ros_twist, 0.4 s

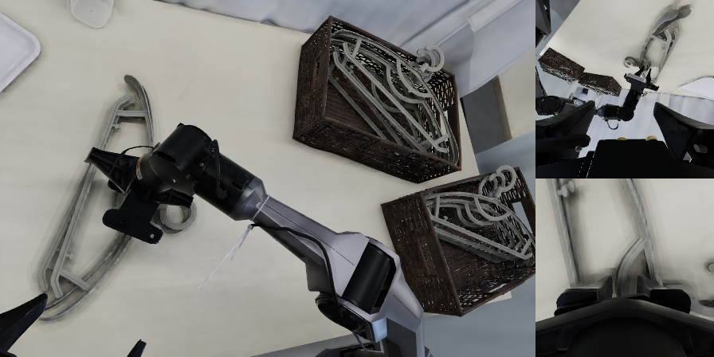R 335 116 33, 9 14 -99, -38 -91 -16, 29. L 133 183 246, 60 -56 -57, 50 82 -28, 99. Camera 162 206 684, 26 -45 -85, -8 -89 45

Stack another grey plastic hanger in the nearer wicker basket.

right_twist: {linear: {x: 0.001, y: 0.001, z: -0.005}, angular: {x: 0.00, y: 0.00, z: 0.00}}
right_gripper: {position: 0.030}
left_twist: {linear: {x: 0.000, y: 0.000, z: 0.000}, angular: {x: 0.00, y: 0.00, z: 0.00}}
left_gripper: {position: 0.100}
